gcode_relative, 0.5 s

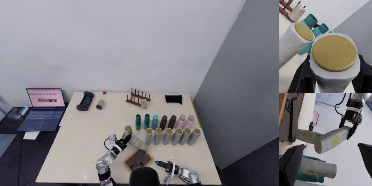R 208 -89 118, 36 93 0, -27 10 96, 75. L 345 88 209, 80 -59 -7, -36 -57 74, 36. Camera -43 44 1009, 69 -4 -72, -4 -100 2

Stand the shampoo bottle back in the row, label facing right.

T1 G91 G1 X0.0 Y0.0 Z-0.7 A0.1 B-0.1 C-0.2 S76.4
T2 G91 G1 X20.7 Y-24.3 Z27.4 A19.9 B-3.3 C6.3 S15.1
